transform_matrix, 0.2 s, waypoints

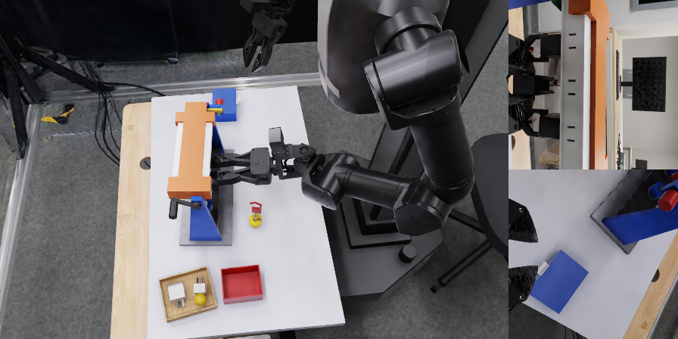R 224 -265 193, 41 29 -87, 58 -82 0, 25. L 369 81 186, 98 -10 -14, -10 -99 0, 22. Camera 312 724 1192, -5 -53 -85, -99 10 0
right matrix: 0.708 0.575 0.409 0.224 0.497 -0.818 0.290 -0.265 0.501 -0.002 -0.865 0.193; gripper: 0.025
left matrix: 0.140 -0.103 0.985 0.369 -0.014 -0.995 -0.103 0.081 0.990 0.001 -0.140 0.186; gripper: 0.022

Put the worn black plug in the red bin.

right matrix: 0.708 0.575 0.409 0.224 0.497 -0.818 0.289 -0.265 0.501 -0.002 -0.865 0.193; gripper: 0.026
left matrix: 0.142 -0.104 0.984 0.342 -0.016 -0.995 -0.103 0.082 0.990 -0.001 -0.143 0.181; gripper: 0.010
